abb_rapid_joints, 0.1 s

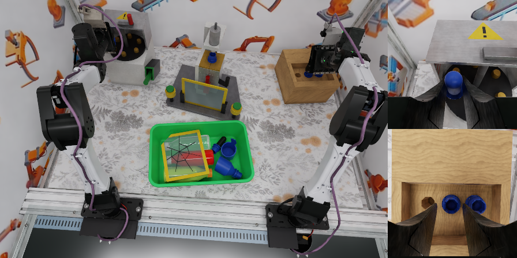R joints -14 125 106 -25 -16 -14, 562 -415 134, 74 9 -67, 11 -99 0, 39. L joints 11 110 80 26 9 1, 590 387 229, 99 2 -11, 2 -100 0, 22. Camera -131 35 850, 47 1 -88, 5 -100 1
T_ROB_R: MoveAbsJ [-13.9,124.8,106.0,-25.2,-16.3,-14.0], vmax, fine, tool0;
T_ROB_R: g_MoveTo 38.7;
T_ROB_L: MoveAbsJ [10.8,110.4,79.6,26.0,8.6,1.2], vmax, fine, tool0;
T_ROB_L: g_MoveTo 21.6;

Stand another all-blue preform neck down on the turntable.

T_ROB_R: MoveAbsJ [-13.9,126.2,105.6,-23.5,-16.0,-13.6], vmax, fine, tool0;
T_ROB_R: g_MoveTo 39.8;
T_ROB_L: MoveAbsJ [10.8,110.7,79.8,25.4,8.6,1.1], vmax, fine, tool0;
T_ROB_L: g_MoveTo 10.2;
